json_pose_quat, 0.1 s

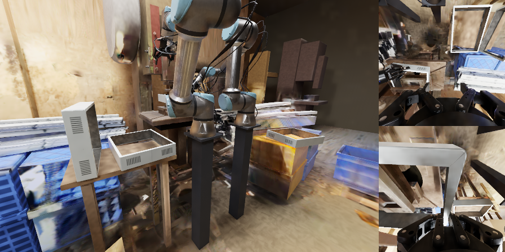R 481 1 298, 12 66 -74, -99 13 -4, 13. L 381 259 528, 47 1 -88, 0 100 2, 88. Camera -612 726 374, 79 -56 -25, -57 -82 0
{"right": {"position": [0.481, 0.001, 0.298], "rotation": [0.281, -0.622, 0.697, 0.221], "gripper": 0.013}, "left": {"position": [0.381, 0.259, 0.528], "rotation": [0.244, 0.003, 0.970, 0.008], "gripper": 0.088}}

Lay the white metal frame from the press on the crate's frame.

{"right": {"position": [0.461, 0.004, 0.319], "rotation": [0.284, -0.622, 0.696, 0.220], "gripper": 0.000}}
